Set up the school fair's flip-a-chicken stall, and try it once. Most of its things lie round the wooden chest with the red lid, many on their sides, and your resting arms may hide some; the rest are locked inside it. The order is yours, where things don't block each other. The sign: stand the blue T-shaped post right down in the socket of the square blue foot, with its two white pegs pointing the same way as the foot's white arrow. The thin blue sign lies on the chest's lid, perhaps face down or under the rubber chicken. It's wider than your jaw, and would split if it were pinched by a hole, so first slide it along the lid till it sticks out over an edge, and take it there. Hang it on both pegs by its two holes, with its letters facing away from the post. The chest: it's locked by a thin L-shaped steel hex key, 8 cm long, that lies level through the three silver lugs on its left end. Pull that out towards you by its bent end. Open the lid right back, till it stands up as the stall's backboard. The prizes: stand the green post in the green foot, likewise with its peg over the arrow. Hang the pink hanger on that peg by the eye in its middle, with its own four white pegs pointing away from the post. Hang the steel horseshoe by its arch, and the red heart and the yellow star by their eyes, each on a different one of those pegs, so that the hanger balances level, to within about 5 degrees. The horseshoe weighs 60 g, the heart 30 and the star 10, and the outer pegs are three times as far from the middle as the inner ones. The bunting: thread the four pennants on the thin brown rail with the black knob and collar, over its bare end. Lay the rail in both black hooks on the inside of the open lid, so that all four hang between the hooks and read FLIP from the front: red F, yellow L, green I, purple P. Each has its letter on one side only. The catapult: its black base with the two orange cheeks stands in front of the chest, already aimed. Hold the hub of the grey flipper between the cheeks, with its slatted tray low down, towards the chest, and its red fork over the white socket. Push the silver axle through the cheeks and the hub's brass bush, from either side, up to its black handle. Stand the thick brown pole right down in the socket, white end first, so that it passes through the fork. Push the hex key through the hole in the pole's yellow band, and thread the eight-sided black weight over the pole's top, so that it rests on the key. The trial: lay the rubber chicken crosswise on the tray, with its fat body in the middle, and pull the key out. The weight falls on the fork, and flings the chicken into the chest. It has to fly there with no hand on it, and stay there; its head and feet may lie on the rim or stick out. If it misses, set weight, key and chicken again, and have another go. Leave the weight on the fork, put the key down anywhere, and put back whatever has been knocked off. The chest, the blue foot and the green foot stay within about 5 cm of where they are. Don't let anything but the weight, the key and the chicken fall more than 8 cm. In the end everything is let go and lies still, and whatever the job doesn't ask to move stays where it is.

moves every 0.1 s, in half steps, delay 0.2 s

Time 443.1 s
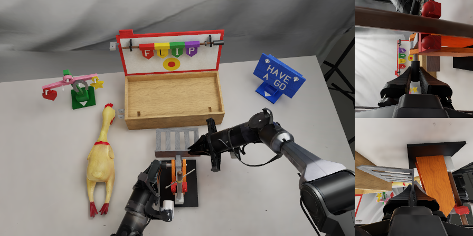C565 R511699316420560491502487401004 L489683303536517592499598481018

L522496502
L516498501
L510498501
L506498501
L506498501
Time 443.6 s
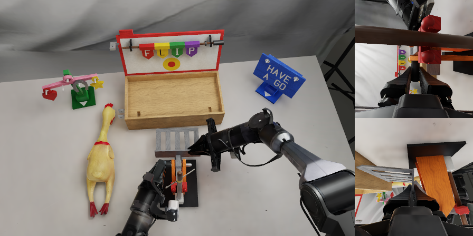C565 R511699316420560491502487401004 L491683303536518592499598482018

L506498501
L506498501
L506496501
L506498501
L504498500
L504496500
L504496500
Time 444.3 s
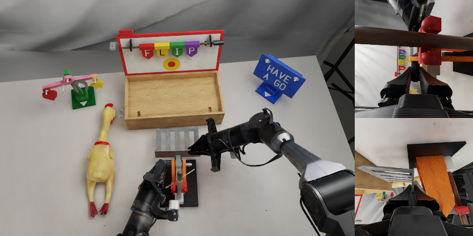C565 R511699316420560491501487401004 L491683303536517592500598481018

L504498500
L504498500
R500502496494498501496 L504496500502502498515
R501506494488498501496 L504498500502502498515
R501504492490498501521 L496492480500500498512
R499502494492498501521 L486488459
R512490497496498500515 L470476447499500488539
R524480500 L452466450498498480538
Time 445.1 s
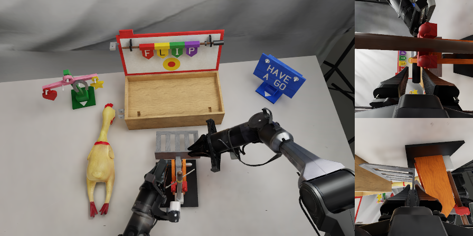C565 R511700316420559490501484401022 L493681300538516591500598482031

R536472501 L447452465497498468524
R544464502 L448446479498498458506
R540464501 L451452486494500455500
R534470499 L457458486492506455500
R520478498 L463470485488510455500
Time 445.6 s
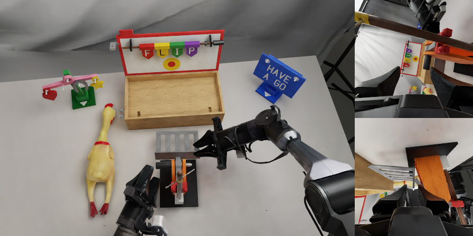C565 R516696317420559489500482402024 L484671293539507592523596483070

R512486495 L467478483486512457500
R506488497 L475498482479514460500
R504490496 L479514482475514464500
R506490497 L487536483467514469500
R506490497 L493552485460514474500
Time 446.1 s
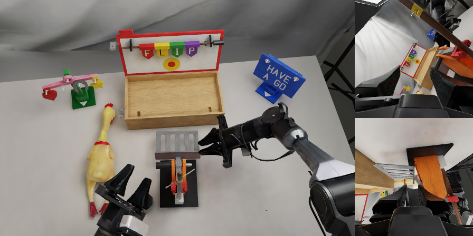C565 R518695317420559489500482402024 L477665291546502589550582472070

R506490497 L495568486456512480500
R504490496 L497578486453510484500
R504490496 L495584484451506488500
R504492496 L493588483449504490500
R504494496 L490590481449502492500
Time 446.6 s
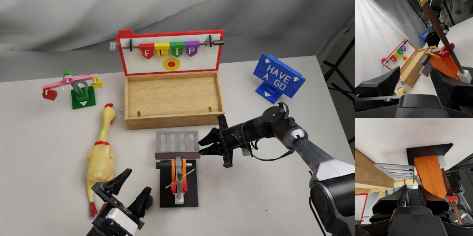C565 R518694317420559489501482402024 L477675289554517582559562448070

R504494496 L488590477448500494500
R502496498 L484588473448496494500
L482586470448494494500
L479582466449492492500
L479580462449490492500
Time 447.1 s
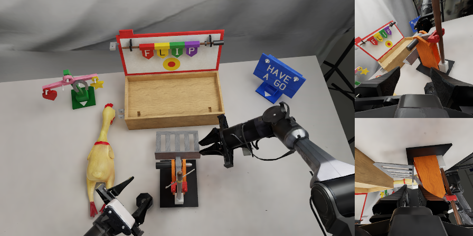C565 R519694317420559488501482402024 L475690286556539573563537432070

L478574456451488492500
L478568456455488492500
L481550466466490495500
L486546471470490495500
L490542473472490494500
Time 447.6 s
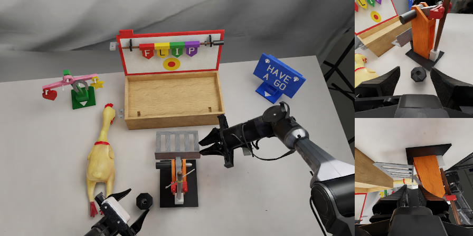C565 R519694317420559488502482402024 L473702280556554563569512429070

L490542475472490494500
L492532479478492496500
L497522490488496497500
L500520498494498499500
L502518504
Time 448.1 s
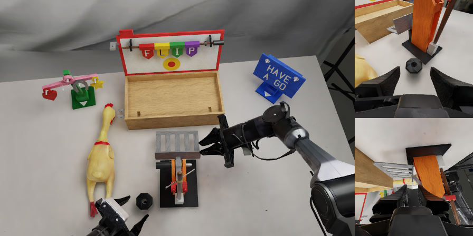C565 R519693317420559488502482402024 L472708277555561558573499431070

L501514508500496500500
L503512512502498500500
L501506510
L499502508
hold
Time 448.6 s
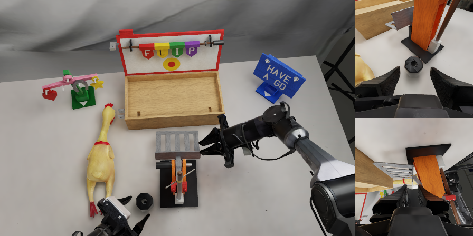C565 R519693317420559488502482402024 L473711278554561557573498432070

hold
hold
hold
L505516508
L513532517502502500500
L518538524
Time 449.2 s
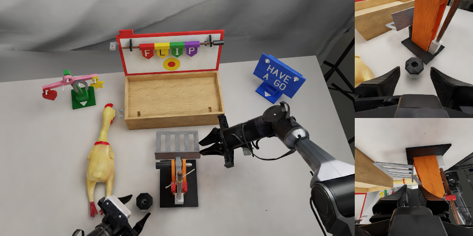C565 R519693317420559488502482402024 L473712279554561557573498432070

L520538526504504498500
L518532522
L517526517
L511514511
L506506505
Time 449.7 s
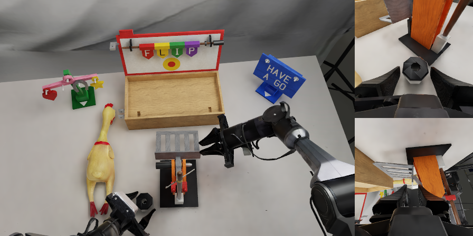C565 R519693317420559488502482402024 L477720283556561557572499431070

hold
hold
L500500498500502500460
L500500498500502500460
L500500498500500500460
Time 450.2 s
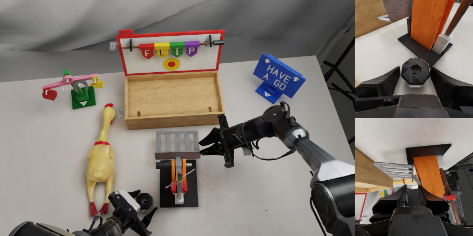C565 R519693317420559488502482402024 L477720284556560557572499431056

L500500498500500500460
L500500498500502500460
L500500498500502500460
L500492498
L500484498
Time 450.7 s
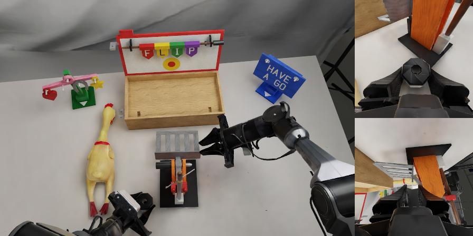C565 R519693317420559488502482402024 L477720284556560557572499431050

L500478498
L502474500
L506474503
L507476507506500495490
L509476509509500493490
L509474511509500493490
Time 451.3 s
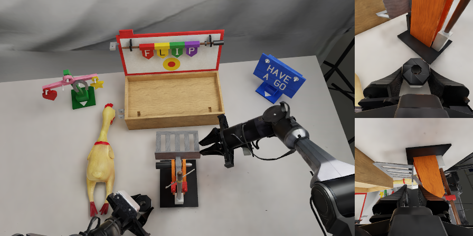C565 R519693317420559488502482402024 L476720282554565554572499431050

L509476511509500493490
L509476511509500493490
L509474511509500493490
L509474511509500493490
L509476511509500493490
L509476511509500493490
L509474511509500493490
L509474511509500493490
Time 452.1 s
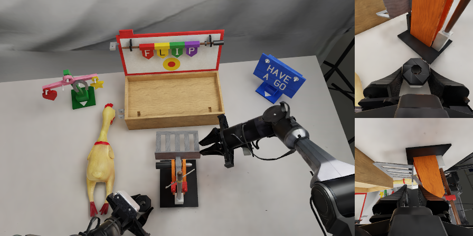C565 R519693317420559488502482402024 L476720282553565554572499431050

L509476511509500493490
L511476511509500493490
L511474511509500493490
L511476511509500493490
L509452513509500491490
L511428513509500491490
L506406523510498495490
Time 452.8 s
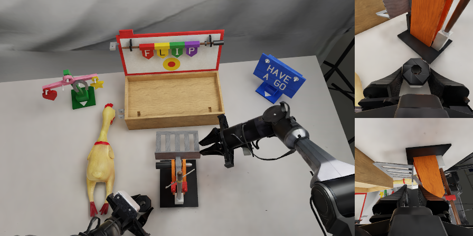C565 R519693317420559488502482402024 L476720282553566554572499431050

L505394537514496497490
L488396565520486504490
L474402586525478510490
L469392598525472514490
L469378602523470512490
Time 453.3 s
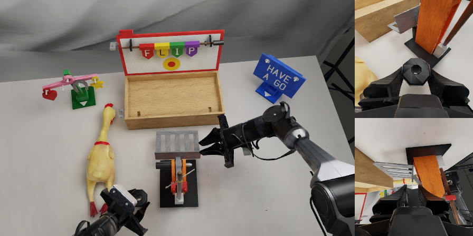C565 R519693317420559488502482402024 L472707287544567559576506436050

L480358593522472504490
L491342582522476498490
L500330566525480492490
L503324556527484488490
L510318541527490484490
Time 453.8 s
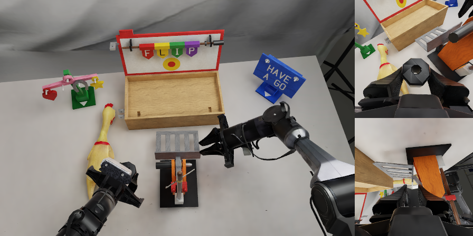C565 R519693317420559488502482402024 L465689303524568570587518453050

L514360527523496486490
L520356520523500484490
L527342512524504482490
L534318507528508480490
L530344505528508482490
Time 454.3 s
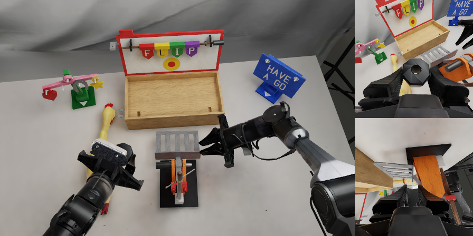C565 R519693317420559488502482402024 L466669307522564573590515459050

L534342497530512480490
L537338489528514480490
L548322478528520478490
L538348483528516480490
L540346477528518480490
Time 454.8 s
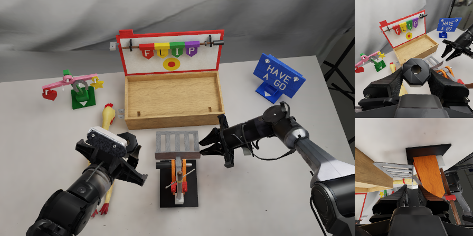C565 R519693317420559488502482402024 L474649306533559574587510453050

L553350466522522482490
L570342452517530483490
L553370464517522483490
L551396464513522487490
L553416462507524491490
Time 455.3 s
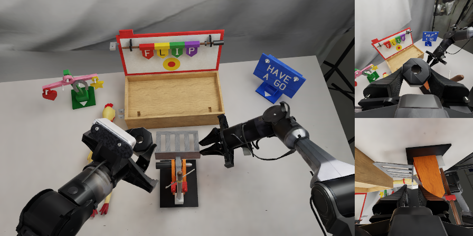C565 R519693317420559488502482402024 L486630300549555568579506439050

L555424463505524492490
L554430458505524490490
L545436464505518490490
L537440469507516491490
L530442475507512491490
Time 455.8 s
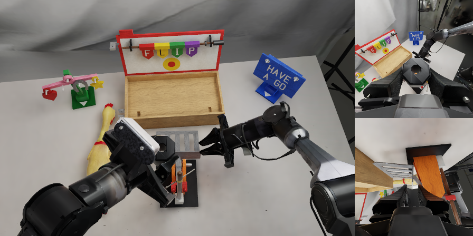C565 R519693317420559488502482402024 L497627293557561555568502426050

L524442480509510489490
L515440487511506487490
L511440489513504487490
L511442489513504487490
L513444487511504487490
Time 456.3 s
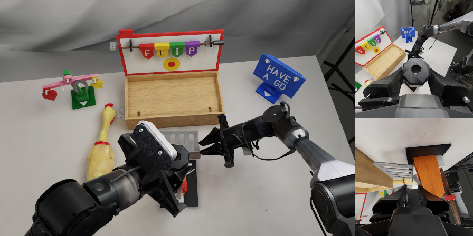C565 R519693317420559488502482402024 L502628289559565547562500422050

L513444487511504487490
L513444487509504487490
L509442491511502487490
L505442494513500485490
L502440496513500485490
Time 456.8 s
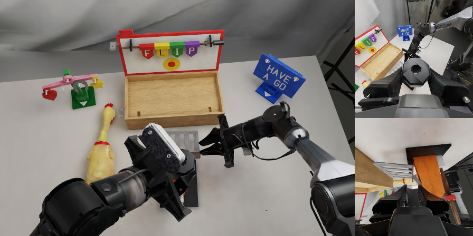C565 R519693317420559488502482402024 L504629287559568543559499419050

L500440498514498483490
L498440500514498483490
L498440500514498483490
L500440500514498483490
L500440498516498483490
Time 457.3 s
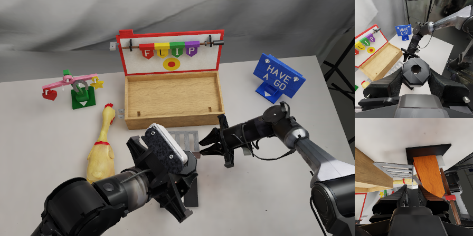C565 R519693317420559488502482402024 L505629286560568542559499419050

L500440498516498483490
L498440500516498483490
L498440500516498483490
L498440500516498483490
L498440500516498483490
L498440500516498483490
L498446500513498485490
L498456500511498489490
L498474500506500495490
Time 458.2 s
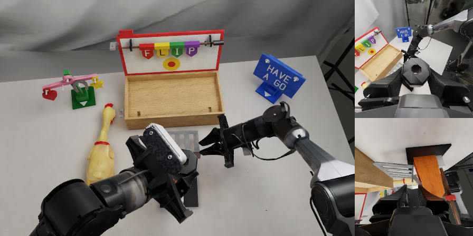C565 R519693317420559488502482402024 L505625286562564545559500419050

L500488500
L500494500
L500494500
L500494500
L500494502
L500494500
L500494500
L500494500
L498494502
L498494502
L500494502
L500494500
L498504500
L494514501500500496490
L496514502
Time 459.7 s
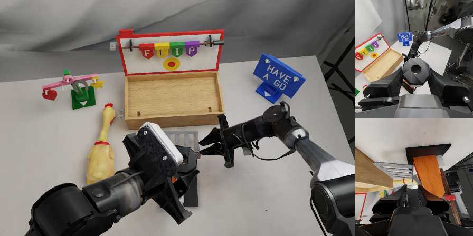C565 R519693317420559488502482402024 L505622286563562546559500419050

L496516502
L496514502
L496514502
L498510502
L498510502502502498490
